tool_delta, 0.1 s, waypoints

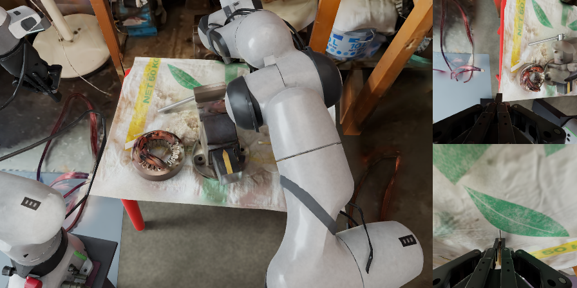R 173 977 846, 39 85 -36, 67 1 75, 8. L -386 743 632, 30 95 -1, 95 -30 -1, 0. Camera 993, 0 83 55, 100 0 0

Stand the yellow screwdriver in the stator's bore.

R460491454500507489493 L500499500500500500500
